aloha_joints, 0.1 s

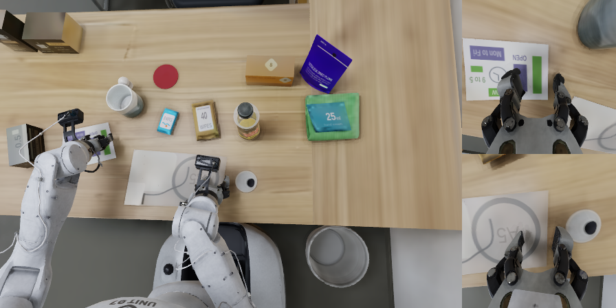R joints -93 -97 60 -102 -107 36 67, 352 -57 20, 50 -7 -86, -14 -99 -1, 60. L joints 68 -65 -74 -84 60 27 -64, 487 342 32, 43 12 -89, 27 -96 1, 60. Camera 305 -200 936, 14 10 -98, 1 -99 -10
[1.191, -1.129, -1.285, -1.466, 1.046, 0.467, -1.110, 0.50, -1.629, -1.700, 1.051, -1.779, -1.869, 0.626, 1.164, 0.50]

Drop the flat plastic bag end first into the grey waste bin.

[1.191, -1.129, -1.285, -1.466, 1.046, 0.467, -1.110, 0.50, -1.631, -1.699, 1.055, -1.764, -1.858, 0.630, 1.145, 0.50]
